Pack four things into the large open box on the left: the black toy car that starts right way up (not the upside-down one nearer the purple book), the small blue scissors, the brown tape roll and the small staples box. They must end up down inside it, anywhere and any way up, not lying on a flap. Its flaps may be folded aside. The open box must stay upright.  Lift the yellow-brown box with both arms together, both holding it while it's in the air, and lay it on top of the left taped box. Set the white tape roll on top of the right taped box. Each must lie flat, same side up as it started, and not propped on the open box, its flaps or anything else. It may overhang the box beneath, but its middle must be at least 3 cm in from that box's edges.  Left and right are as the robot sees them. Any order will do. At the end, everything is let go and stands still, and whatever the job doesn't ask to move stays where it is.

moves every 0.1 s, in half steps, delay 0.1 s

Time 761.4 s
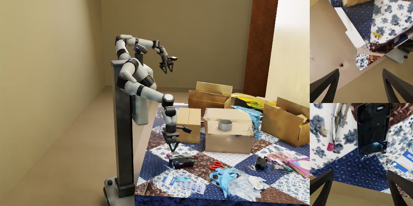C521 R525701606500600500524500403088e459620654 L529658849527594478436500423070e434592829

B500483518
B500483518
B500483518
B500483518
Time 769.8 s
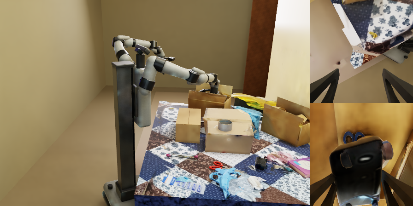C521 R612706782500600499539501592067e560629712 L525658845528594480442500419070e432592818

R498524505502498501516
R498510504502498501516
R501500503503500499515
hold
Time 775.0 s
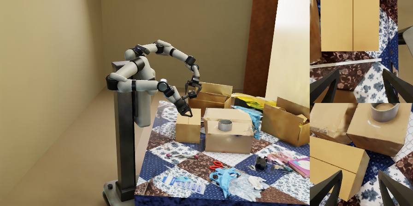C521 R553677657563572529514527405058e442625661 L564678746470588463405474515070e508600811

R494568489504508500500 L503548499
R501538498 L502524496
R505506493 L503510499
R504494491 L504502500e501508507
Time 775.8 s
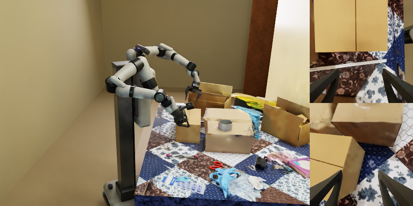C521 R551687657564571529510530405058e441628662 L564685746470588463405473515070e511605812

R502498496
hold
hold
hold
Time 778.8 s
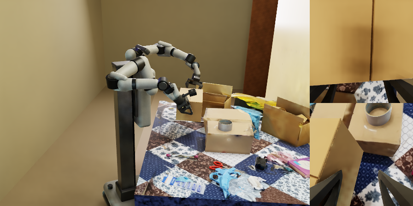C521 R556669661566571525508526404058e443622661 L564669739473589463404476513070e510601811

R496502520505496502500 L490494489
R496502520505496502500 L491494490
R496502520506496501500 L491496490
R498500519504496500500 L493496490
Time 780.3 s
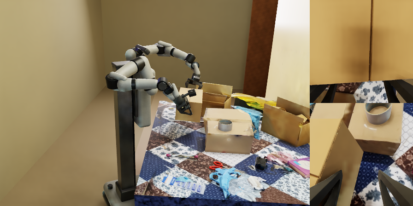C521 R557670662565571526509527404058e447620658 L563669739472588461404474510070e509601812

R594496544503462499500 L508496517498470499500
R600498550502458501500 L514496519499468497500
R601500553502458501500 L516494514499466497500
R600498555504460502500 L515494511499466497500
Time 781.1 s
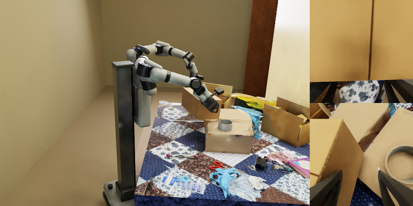C521 R597670674545571554553527420058e494602649 L568669747493588453411474464070e506603817

R592500573501458503500 L522492501497468497500e510524513
R591502577501458503500 L526494500497466497500e510526511
R589504581503458503500 L527496499499464497500
R585506581503460503500 L528496497499464497500
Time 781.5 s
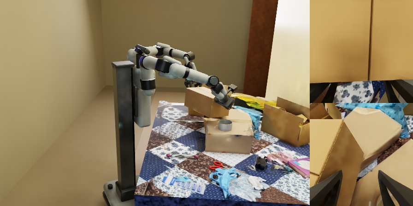C521 R617669684530571563572527436058e519600657 L570669747504588452422473444070e507606819

R582508582501460503500 L535496496500466496500
R580508586501460503500 L537496495500466496500
R568510580503462503500 L536496494501468494500
R555516574503466503500 L532498492501470494500
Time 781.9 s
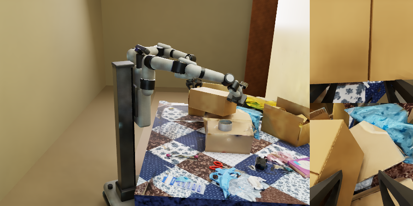C521 R634669696514572568585527455058e539606669 L574670746514588454437472428070e508606817

R528532551503480503500 L528512497502482495500e500476476
R509542534501490503500 L527524503502492495500e502480477
R498534519 L525516502499496493500
R497524516 L524510500499498493500
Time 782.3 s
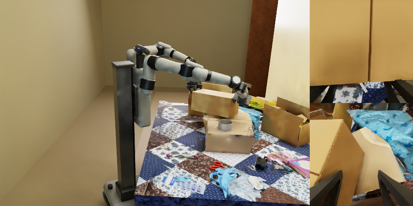C521 R639674701508572569588527461058e548611676 L575674746517588456443472423070e508603814

R497516521 L522506505501496494500
R496512520 L520502504501496494500e500488491
R495508522 L520500504501496494500e497488492
R494508524 L522496505501496494500
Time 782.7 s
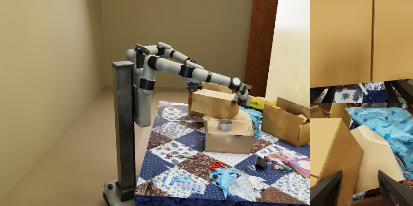C521 R639675700508572569588527461058e548612676 L575676745517588456442473423071e509603814

R495506522 L521496507501496494500
R494506524504496502500 L519496506501496494500
R495506522503496503500 L519496506500496496500
R495504522503494503500 L519496506500496496500
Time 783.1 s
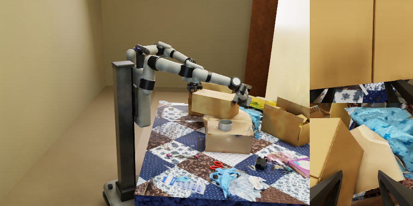C521 R639675700509572569588527461058e548612676 L575676745517588456442473423071e509603813

R493506521503494503500 L519496506501496494500
R493506521503494503500 L519494506501496494500
R493506521503494503500 L519496506500496496500
R493506521503494503500 L517496505498496495500
R493506521503494503500 L517496505500496496500
R493504521501494503500 L519494506501496494500
R507504510501494503500 L504494517501496494500
R525502498503494503500 L488492527500496496500
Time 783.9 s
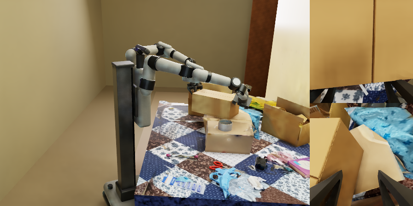C521 R640675700507571570588528463058e551613680 L575675745518588455442473423071e507601814

R529486493 L478476534
R524474484 L482462536
R514436489 L485430529e455446498
R504410491e493462506 L489404521e453438488
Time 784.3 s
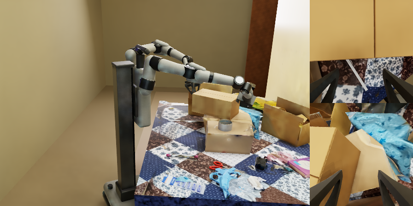C521 R644670699504571571589530465058e553613684 L570669749518588455443472423071e500597817

R469408497e448438444 L466406527
R431424498 L436428537
R425450478499508497500e410436410 L429460543
R444454462498510495500 L449470541
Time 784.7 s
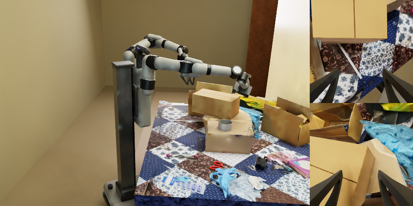C521 R633657704501570571590531468058e545605677 L560653753520587456442474423071e489588817

R478470475498508495500 L473486525
R497488488 L492498514
R504502495 L500502509
R504502495 L499502508
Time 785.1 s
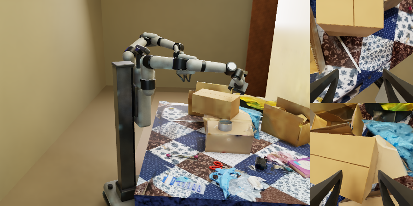C521 R630651700505570571589529465058e538600671 L557650755521587456443474422071e483586819

R505502493 L499502508
R505502493 L499504506
R502502495 L500502504
R502502496 L500500504
R502500496
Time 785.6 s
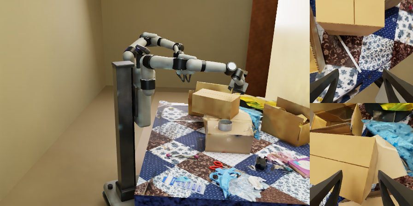C521 R630652700506570571589528465058e538600671 L557651756520588456443474422071e483586819

hold
hold
hold
hold
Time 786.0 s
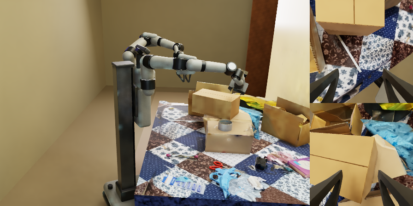C521 R630652700506571571589528464058e538600671 L557651756520588456443474422071e483586819

hold
hold
hold
hold
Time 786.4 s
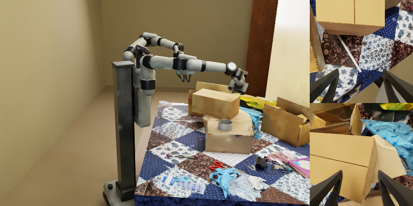C521 R630652700506571571589528464058e538600671 L557651756520588456443474422071e483586819

hold
hold
hold
hold
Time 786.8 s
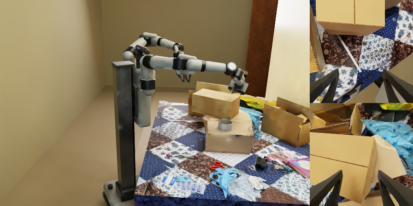C521 R630652700506571571589528464058e538600671 L557651756520588456443474422071e483586819

hold
hold
hold
hold
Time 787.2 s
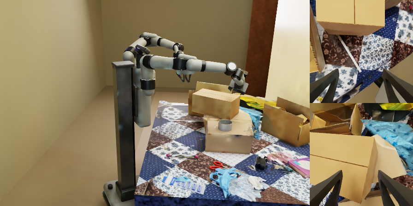C521 R630652700506571571589528464058e538600671 L557651756520588456443474422071e483586819

done
